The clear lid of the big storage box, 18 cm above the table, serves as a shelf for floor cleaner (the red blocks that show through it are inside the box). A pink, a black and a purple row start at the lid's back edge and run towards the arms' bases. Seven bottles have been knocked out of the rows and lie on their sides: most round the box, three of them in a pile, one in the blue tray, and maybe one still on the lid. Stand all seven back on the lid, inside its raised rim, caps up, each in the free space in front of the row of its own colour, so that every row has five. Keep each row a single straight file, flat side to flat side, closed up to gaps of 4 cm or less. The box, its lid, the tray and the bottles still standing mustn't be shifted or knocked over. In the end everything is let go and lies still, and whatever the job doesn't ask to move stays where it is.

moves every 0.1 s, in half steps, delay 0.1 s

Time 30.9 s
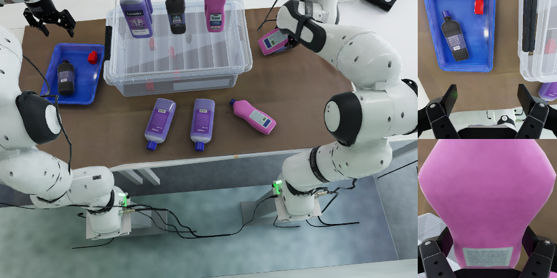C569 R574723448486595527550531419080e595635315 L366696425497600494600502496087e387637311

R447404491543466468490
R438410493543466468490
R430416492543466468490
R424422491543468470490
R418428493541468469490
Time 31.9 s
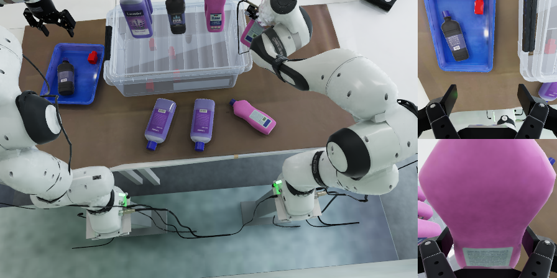C569 R546703446500580560588528462080e592635300 L366696425497600494600502496087e387637311

R412448494542470474490
R410448494542470474490
R408452496542468474490
R406456496542468476490
R412462498540468477490
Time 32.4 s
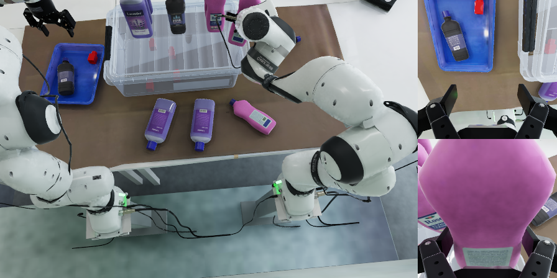C569 R530698446501565576597516485080e587636298 L366696425497600494600502496087e387637311

R416466499536470479490
R424474501532472481490
R425476505529474485490
R429476510525476488490
R429478514523478490490
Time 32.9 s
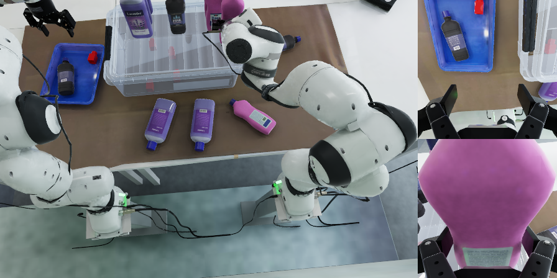C569 R519697445498552585600503501080e582636298 L366696425497600494600502496087e387637311

R426486522516482495490
R423496525512486501490
R435508534508488503490
R449512538506492505490
R460512539504492504490
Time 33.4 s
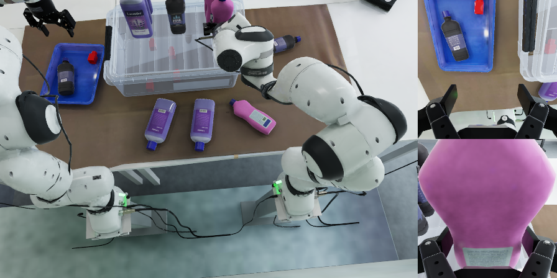C569 R512700447496548588600498505080e579636303 L366696425497600494600502496087e387637311

R465502531503492506490
R468498525505492507490
R468494521506494505490
R468492517506494505490
R469494515506494505490
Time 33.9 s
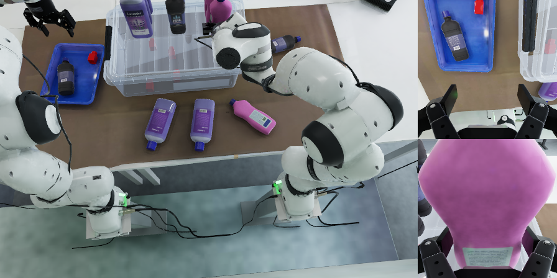C569 R512705451496549587600498506080e580636310 L366696425497600494600502496087e387637311

R469488513508494505490
R471490513508494505490
R471490515506494505490
R471488512506492505490
R471484512506492505490
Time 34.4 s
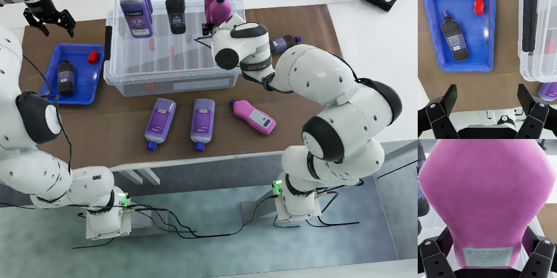C569 R511707453496549587600498505080e580636313 L366696425497600494600502496087e387637311

R471482508505492507490
R469480505505492507490
R469480505506492505490
R469480505506492505490
R474484504506494505490
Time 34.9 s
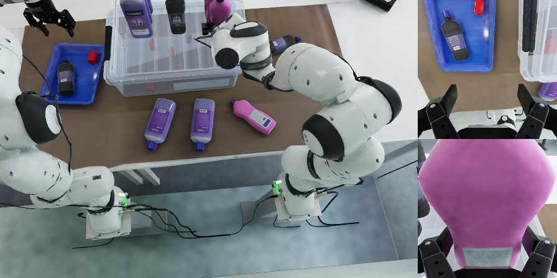C569 R510706454495547588600498506080e580636314 L366696425497600494600502496087e387637311

R482490502504494504490
R490498501
hold
hold
hold
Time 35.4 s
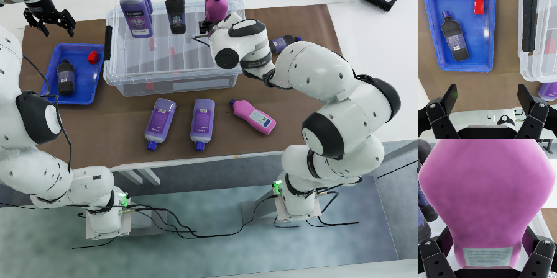C569 R508705454492546589600500509080e580636315 L366696425497600494600502496087e387637311

hold
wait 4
R502506504
R501514508
R501522508
R501528508
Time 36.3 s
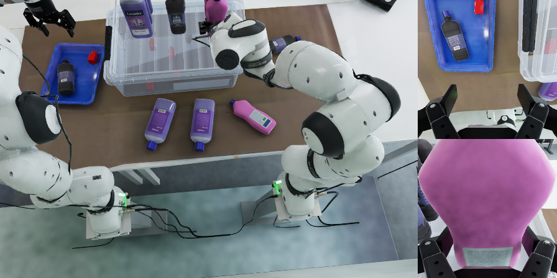C569 R508706454491545589600500510080e580636315 L366696425497600494600502496087e387637311

R501524508
R501520506
R501516506
R502514504
R502514504
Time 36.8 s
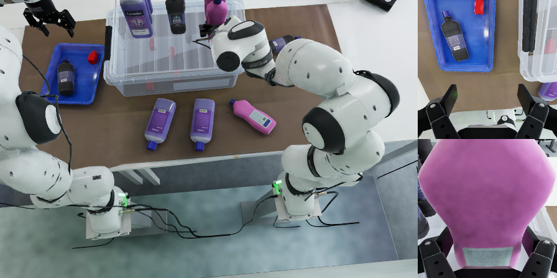C569 R508709455491546588599501510080e581636318 L366696425497600494600502496087e387637311

R502514504
R502516504
R502516504
R504516504
R504516504
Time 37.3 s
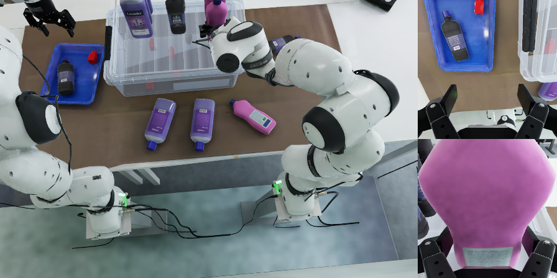C569 R507710455491545589599501510080e581636318 L366696425497600494600502496087e387637311

R504516504
R504516504
R504516502
R504516500
R504514498
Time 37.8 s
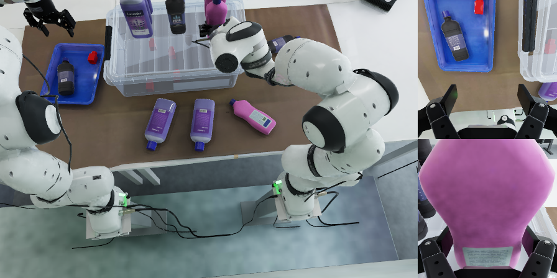C569 R507710455492545589600500509080e581636319 L366696425497600494600502496087e387637311

R502514498
R502514498
R502514496
R502514496496500500514
R502514496496500500508
R502514496496500500508
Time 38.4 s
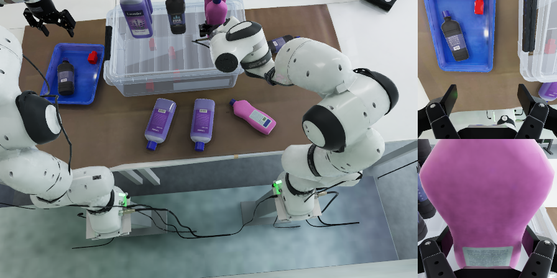C569 R507710456492545589600501509081e581637320 L366696425497600494600502496087e387637311

R502514496496500500507
R501506494
R501496494
R501490494
R501490494
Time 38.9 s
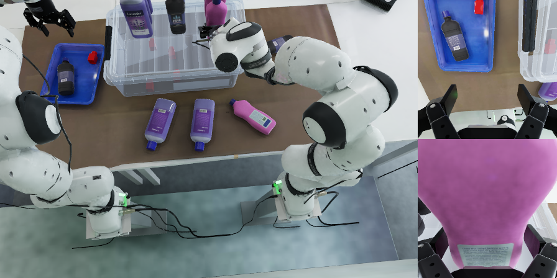C569 R508713456492547588600501509088e581637321 L366696425497600494600502496087e387637311

R501490494
R501490494
R501490494
R502466482
R503442470
R511428447498506502500
R522426428494510503500
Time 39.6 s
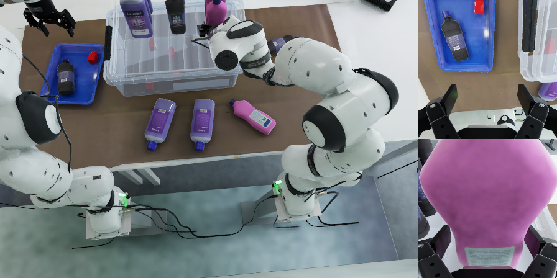C569 R506707454491548587600502509088e581636315 L366696425497600494600502496087e387637311

R543450417487520507500
R562472415483524511500
R583500423477530514500
R596520432473534516500
R603536447471534515500
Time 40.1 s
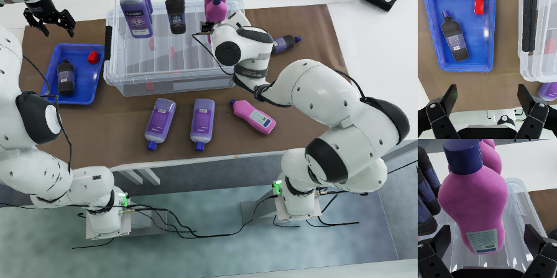C569 R514699441498557582599511495088e581636299 L366696425497600494600502496087e387637311

R602546459468534517500
R601554475468534517500
R598558486466532517500
R592562500467532515500
R587562510467530515500
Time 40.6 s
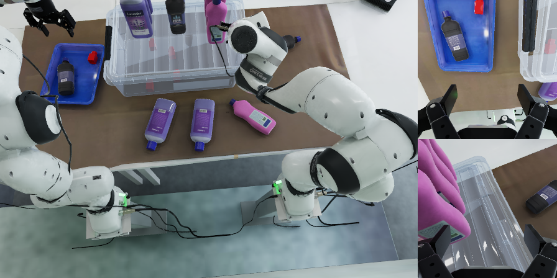C569 R533704438506572569593520471088e586636294 L366696425497600494600502496087e387637311

R578566521467530515500
R570572530466528517500
R563574542466526517500
R558574551464526517500
R555572559464526517500
